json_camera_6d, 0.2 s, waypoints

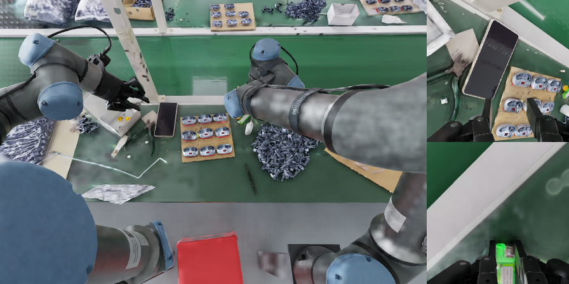R 157 -131 892, 1 44 90, 74 60 -31, 22. L -243 -130 724, 45 22 86, 79 -56 -27, 39. Camera 759, -1 -44 -90
{"right": {"position": [0.157, -0.131, 0.892], "rotation": [0.677, -0.663, 0.319, 0.735, 0.605, -0.306], "gripper": 0.022}, "left": {"position": [-0.243, -0.130, 0.724], "rotation": [-0.423, -0.802, 0.423, 0.785, -0.557, -0.271], "gripper": 0.039}}

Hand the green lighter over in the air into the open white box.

{"right": {"position": [0.157, -0.130, 0.892], "rotation": [0.680, -0.661, 0.317, 0.733, 0.608, -0.306], "gripper": 0.000}, "left": {"position": [-0.178, -0.128, 0.690], "rotation": [-0.246, -0.857, 0.453, 0.760, -0.461, -0.458], "gripper": 0.040}}
